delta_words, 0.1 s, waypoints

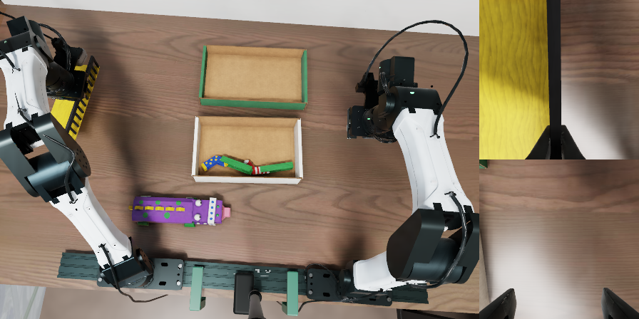R 297 772 332, 0 97 24, 100 0 -4, 56. L -398 810 439, 5 98 18, 99 -3 -13, 6. Camera 925, 1 95 31, 100 -1 0

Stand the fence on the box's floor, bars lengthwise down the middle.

R right 1 tipaway 0 open 1 L right 58 up 22 near 13 tipaway 3 cw 10 close 6
